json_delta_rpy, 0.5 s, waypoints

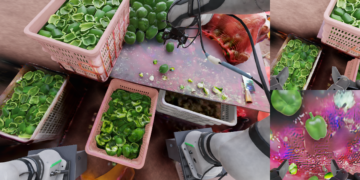R 615 -351 106, -2 0 -100, -37 -93 1, 88. L 346 442 399, 48 1 -88, 1 -100 -1, 89. Camera 87 -8 702, 36 -10 -93, -12 -99 6

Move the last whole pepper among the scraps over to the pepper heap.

{"right": {"position": {"x": -127.7, "y": 47.9, "z": -1.5}, "rotation": {"roll": 0.0, "pitch": -1.0, "yaw": -28.2}, "grip": 0.98}}
